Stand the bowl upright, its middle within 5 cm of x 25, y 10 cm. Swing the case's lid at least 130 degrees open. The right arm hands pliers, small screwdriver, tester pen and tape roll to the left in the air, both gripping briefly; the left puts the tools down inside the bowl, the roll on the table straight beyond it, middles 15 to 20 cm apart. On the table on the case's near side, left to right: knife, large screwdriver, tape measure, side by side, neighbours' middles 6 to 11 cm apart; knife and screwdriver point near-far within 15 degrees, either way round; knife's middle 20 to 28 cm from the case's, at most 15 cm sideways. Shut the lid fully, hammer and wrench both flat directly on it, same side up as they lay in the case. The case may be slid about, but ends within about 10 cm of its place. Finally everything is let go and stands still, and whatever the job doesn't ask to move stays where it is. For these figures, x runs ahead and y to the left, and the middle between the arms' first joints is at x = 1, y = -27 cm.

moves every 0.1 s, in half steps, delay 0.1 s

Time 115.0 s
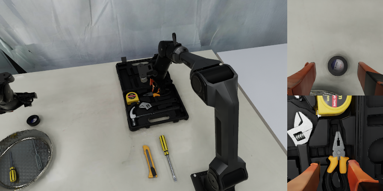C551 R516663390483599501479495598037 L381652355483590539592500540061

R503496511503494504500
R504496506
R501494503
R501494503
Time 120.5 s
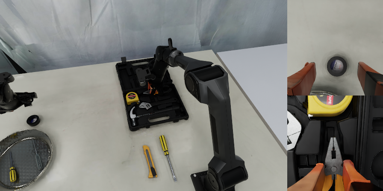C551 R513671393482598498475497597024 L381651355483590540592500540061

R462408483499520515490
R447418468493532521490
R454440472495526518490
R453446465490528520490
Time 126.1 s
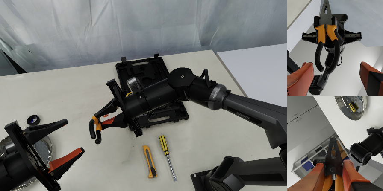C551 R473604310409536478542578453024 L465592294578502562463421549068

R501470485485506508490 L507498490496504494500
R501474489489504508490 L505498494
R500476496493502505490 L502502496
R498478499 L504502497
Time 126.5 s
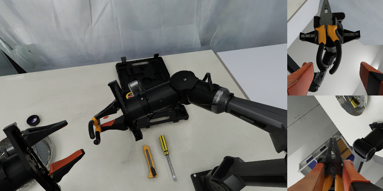C551 R474603309408533478540575447024 L466591293579500562461423550068

R498478499 L504502497
R498478499 L504502497
R498478499 L504504497
R497480496 L504504497
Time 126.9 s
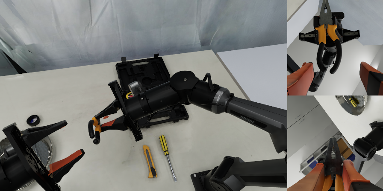C551 R474603309408533478540574446024 L466591293579499562460423550068

R497482496 L503502499
R499486497
R500492500
hold
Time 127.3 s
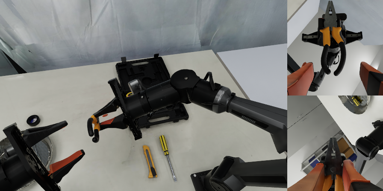C551 R473601309408532478539575446024 L466591292579500561461423550068

hold
hold
hold
L510504507501500503500
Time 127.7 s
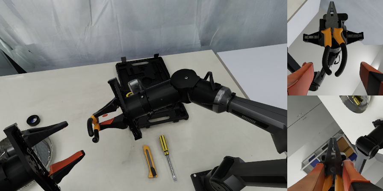C551 R473601308408531477539575446024 L466591292579500561461423551068

L520506515503500504500
L527506523
L524504528504494500500
L522504527503494499500
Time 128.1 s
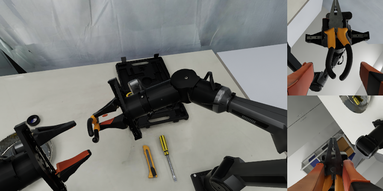C551 R473601308408531477539575446024 L470592294581501559464422551068

L518504523
L512504515
L510502512
L510500512
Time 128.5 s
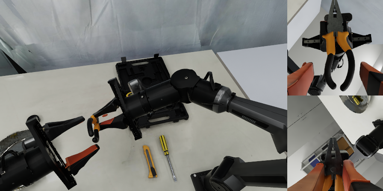C551 R473601308408531477539575446024 L473593297580501560464421549068

L511500513
L513498514
L510494512
L507494508
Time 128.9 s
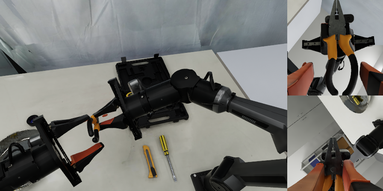C551 R473601308408531477539575446024 L475594298580501560464421550068

L503494504
L501494503
L499494502
L499494502
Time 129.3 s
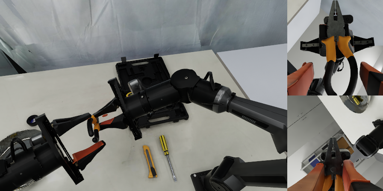C551 R473601308408531477539575446024 L475594299579501561463421549068

hold
hold
L500500500500500500460
L500500500500500500460
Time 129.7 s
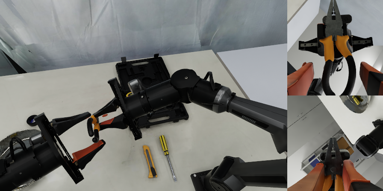C551 R473601308408531477539575446024 L475593299579501561462421549061

L500500500500500500460
L501502498500502500460
L501502498500502500460
L501502498500502500460
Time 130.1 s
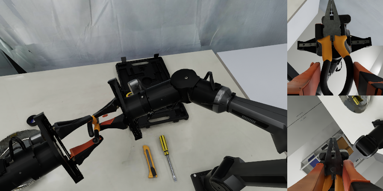C551 R474601308408532477539575447024 L475593300579500562462421549047

L502502496
L502502496
L502502496
L502502496
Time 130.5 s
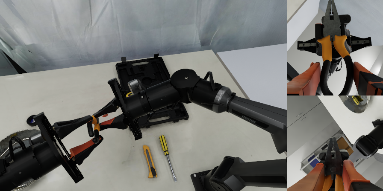C551 R474601308408532477539575447024 L475593300579500562462421549047

L502502496
hold
hold
R500502500500502500526
R498502499500502500526
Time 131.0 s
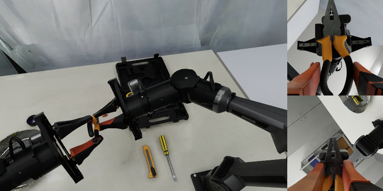C551 R474601308408532477539575447026 L475593300579500561462421549047

R502500501500502500521
R506504501 L499494502
R526502507505498496500 L488492496
R545498512505498496500 L480494490
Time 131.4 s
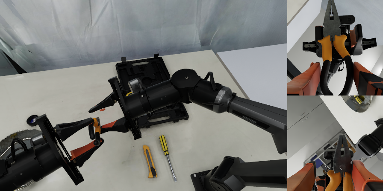C551 R474599309407530478537575445048 L476594299580501560464421550047

R542512528512494486514 L468502492504494506490
R529530540519490476514 L459510497507492513490
R514554552526488466508 L460522517511488526490
R504574563528486458500 L466532536515486537490
